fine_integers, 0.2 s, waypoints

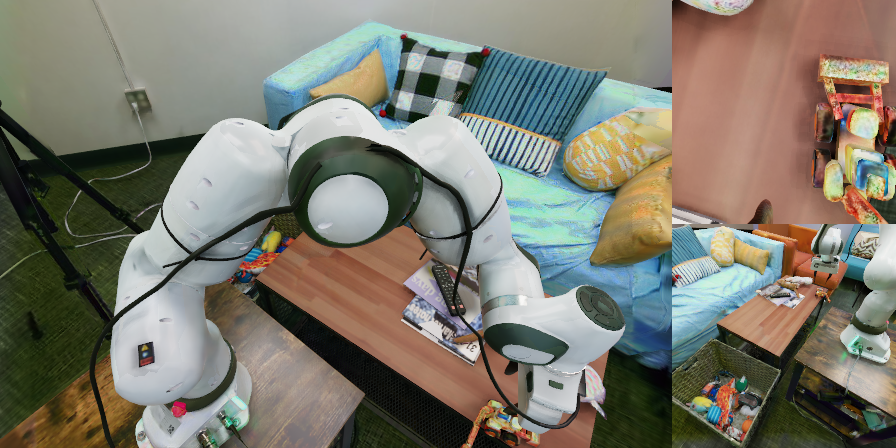R 371 -472 119, 0 1 -100, -95 -32 -1, 82. Camera -45 -342 903, 53 42 -74, 62 -78 0
37067,-47185,11946,-25480,18199,55,8199

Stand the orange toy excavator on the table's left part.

36663,-47717,12047,-25344,18487,110,8366
